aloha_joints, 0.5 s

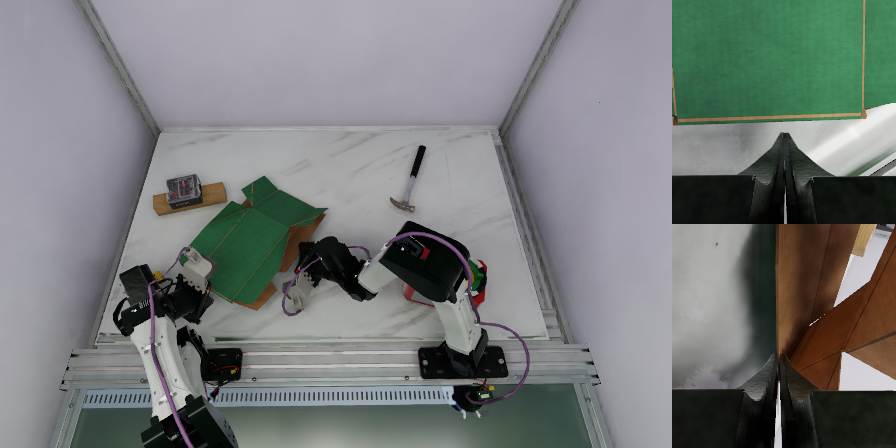R joints 55 118 44 45 -2 -92, 301 77 28, 47 75 -48, 24 41 88, 3. L joints 32 32 18 -53 41 56, 146 292 57, 60 -40 -69, -54 -84 2, 0. Camera -184 -6 960, 51 -1 -86, -1 -100 0
[0.561, 0.550, 0.311, -0.930, 0.720, 0.972, 0.00, 0.956, 2.058, 0.772, 0.792, -0.041, -1.614, 0.03]

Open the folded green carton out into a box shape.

[0.535, 0.534, 0.282, -0.871, 0.676, 0.927, 0.00, 0.958, 2.069, 0.777, 0.768, -0.067, -1.615, 0.00]
